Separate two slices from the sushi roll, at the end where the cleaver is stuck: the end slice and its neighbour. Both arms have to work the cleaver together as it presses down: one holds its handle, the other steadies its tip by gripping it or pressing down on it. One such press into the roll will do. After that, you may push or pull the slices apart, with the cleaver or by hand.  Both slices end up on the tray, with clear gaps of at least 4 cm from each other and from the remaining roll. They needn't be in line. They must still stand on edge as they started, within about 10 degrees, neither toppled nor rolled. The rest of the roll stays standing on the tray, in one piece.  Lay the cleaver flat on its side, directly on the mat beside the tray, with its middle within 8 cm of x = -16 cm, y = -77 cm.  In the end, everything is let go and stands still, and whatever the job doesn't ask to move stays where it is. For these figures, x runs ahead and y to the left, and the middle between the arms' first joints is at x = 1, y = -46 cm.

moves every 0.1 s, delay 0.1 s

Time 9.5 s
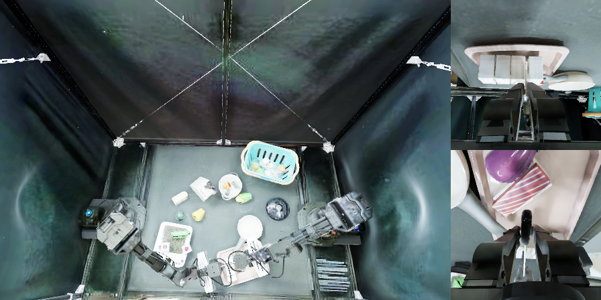C564 R529795263462592491528502404011 L506796256575562522472499596001

R500505498 L500504497
R500508498 L500507497
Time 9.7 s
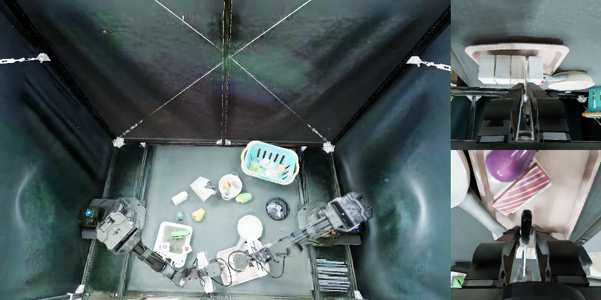C564 R529795262462592491528502404011 L505796255575562522472500596001

R501509499 L500509498
R502507500 L499510500
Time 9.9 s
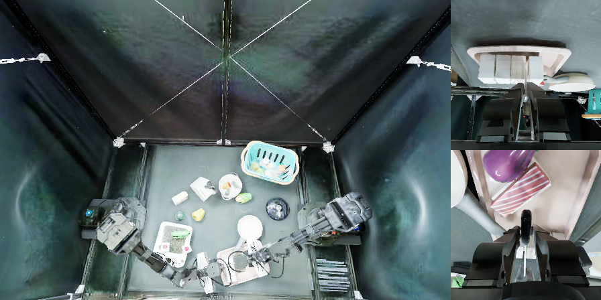C564 R528797262462592490528502404011 L505797255575562522472501596001

R502506500 L499510501
R502505500 L498511501
